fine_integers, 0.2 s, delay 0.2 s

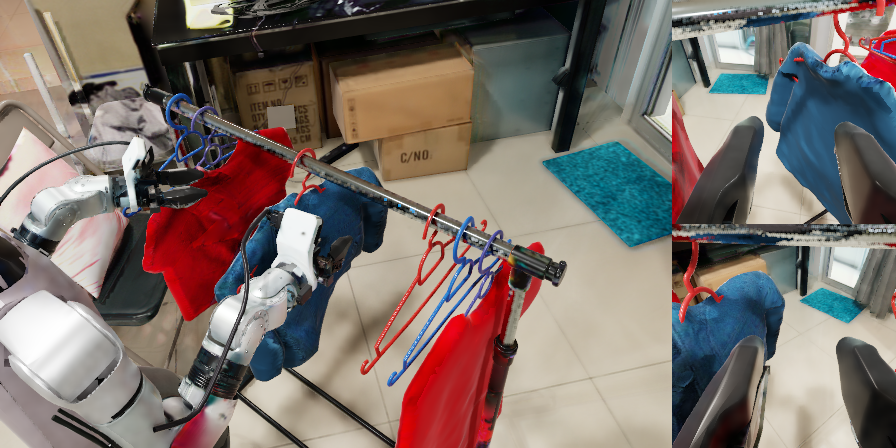R 379 -135 147, 96 18 -21, 18 -98 -2, 37. L 338 126 158, 85 -49 -18, -51 -86 -3, 42. Camera -54 -559 735, 53 51 -68, 64 -77 -7
37893,-13524,14727,-23416,-1990,-18798,3711,33833,12568,15816,21154,-6071,17737,4199

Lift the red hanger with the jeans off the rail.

37475,-5682,15691,-23251,-2344,-19138,3608,30495,14684,21761,19240,-8575,15462,4174
